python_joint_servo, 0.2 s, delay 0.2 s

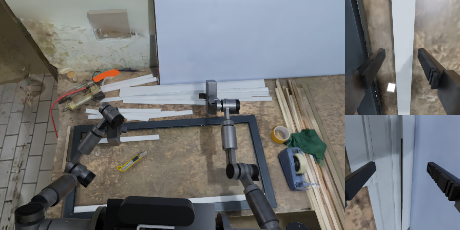R joints 155 -104 -75 -33 -19 53 -91, 731 -186 74, 68 5 -73, 72 7 69, 68. L joints -124 -93 125 -88 -20 117 42, 456 257 35, 0 -1 -100, -99 -12 0, 42. Camera -10 -31 1221, 46 2 -89, 5 -100 0
right.servo_j([2.705, -1.814, -1.309, -0.574, -0.339, 0.934, -1.594])
right.gripper.move(0.068)
left.servo_j([-2.173, -1.622, 2.188, -1.542, -0.342, 2.050, 0.741])
left.gripper.move(0.042)

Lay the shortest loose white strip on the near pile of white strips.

left.servo_j([-2.164, -1.621, 2.193, -1.539, -0.336, 2.041, 0.741])
